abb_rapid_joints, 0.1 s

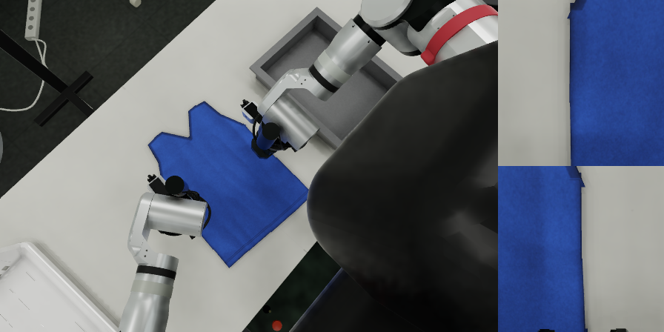R joints -81 -48 103 -94 -54 49 4, 317 -156 67, 13 -1 -99, -11 -99 0, 31. L joints -51 37 -54 -86 39 72 40, 351 135 70, 14 -1 -99, -11 -99 0, 32. Camera 176 81 922, 16 -17 -97, -73 -68 0
T_ROB_R: MoveAbsJ [-80.5,-47.5,102.9,-94.3,-53.5,49.1,3.9], vmax, fine, tool0;
T_ROB_R: g_MoveTo 30.9;
T_ROB_L: MoveAbsJ [-51.0,36.7,-54.4,-86.0,38.6,72.4,40.0], vmax, fine, tool0;
T_ROB_L: g_MoveTo 31.7;

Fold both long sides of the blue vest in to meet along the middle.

T_ROB_R: MoveAbsJ [-77.6,-43.7,103.4,-87.8,-52.3,46.6,3.3], vmax, fine, tool0;
T_ROB_R: g_MoveTo 31.4;
T_ROB_L: MoveAbsJ [-50.0,34.3,-55.5,-79.7,37.1,67.5,41.8], vmax, fine, tool0;
T_ROB_L: g_MoveTo 30.8;
